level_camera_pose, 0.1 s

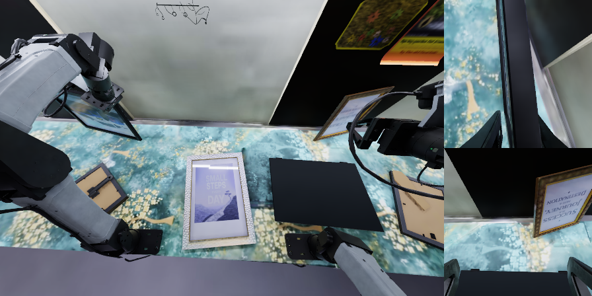R 365 265 202, 3 59 81, 100 2 -5, 98. L -422 364 376, -50 84 21, 34 -3 94, 27. Camera 553, -1 88 48, 100 1 0
R591566300503559581600502495098 L394591344450584521534497594027

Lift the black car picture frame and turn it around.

L393591341447583514529502596017
